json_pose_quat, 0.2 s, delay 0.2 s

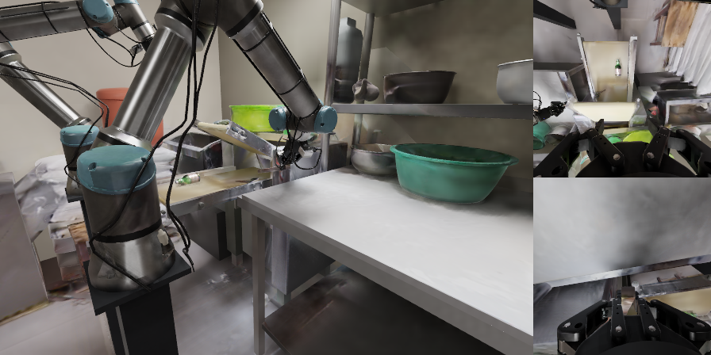R 647 -79 122, 12 54 -83, -97 22 1, 25. L 375 362 487, 50 0 -87, -1 100 -1, 88. Camera -78 -794 378, 63 72 -29, 75 -66 0
{"right": {"position": [0.647, -0.079, 0.122], "rotation": [0.225, -0.595, 0.750, 0.182], "gripper": 0.025}, "left": {"position": [0.375, 0.362, 0.487], "rotation": [0.257, -0.004, 0.966, -0.003], "gripper": 0.088}}

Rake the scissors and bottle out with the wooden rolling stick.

{"right": {"position": [0.638, -0.076, 0.102], "rotation": [0.204, -0.612, 0.745, 0.170], "gripper": 0.000}}
